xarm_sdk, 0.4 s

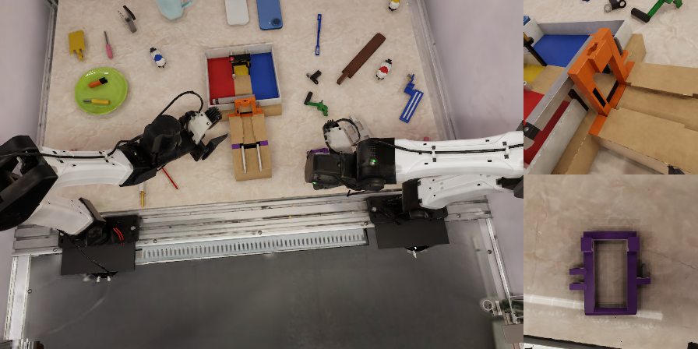R 95 -197 102, 37 7 -92, 15 -99 -2, 86. L 234 82 79, 53 -70 -48, -84 -51 -18, 65. Camera -143 -11 912, 28 -2 -96, -8 -100 0
right.set_servo_cartesian([95.2, -196.7, 102.0, -178.9, -22.3, 8.5])
right.set_gripper_position(769)
left.set_servo_cartesian([233.8, 82.0, 79.0, -158.9, -59.3, -76.8])
left.set_gripper_position(583)

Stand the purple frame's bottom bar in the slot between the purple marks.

right.set_servo_cartesian([120.2, -182.4, 80.7, -177.7, -22.4, 9.1])
right.set_gripper_position(772)
left.set_servo_cartesian([233.7, 82.0, 78.9, -159.0, -59.3, -76.8])
left.set_gripper_position(585)
